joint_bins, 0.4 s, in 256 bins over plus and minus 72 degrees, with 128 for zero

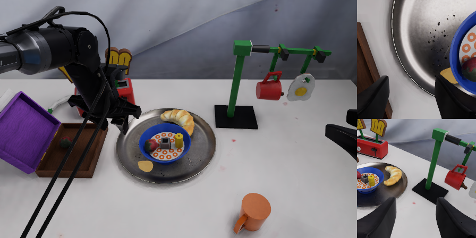R joints -25 53 -24 81 57 -111, 265 -249 247, 82 47 -32, 53 -84 10, 41. L joints -21 118 -94 -4 62 2, 421 148 100, 15 -8 -99, -31 -95 4, 47. Camera 17 -5 497, 73 0 -68, -1 -100 -1

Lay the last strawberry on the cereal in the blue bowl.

128 128 128 128 128 128 108 136 130 130 141 126 72 121
